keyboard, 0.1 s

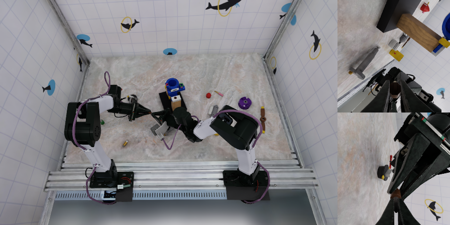R -110 844 465, -85 24 47, -20 -97 14, 5. L -142 850 486, 91 40 5, 30 -76 57, 11. Camera 945, -4 87 49, 100 4 0

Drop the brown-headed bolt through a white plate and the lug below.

R> z13 L> x7
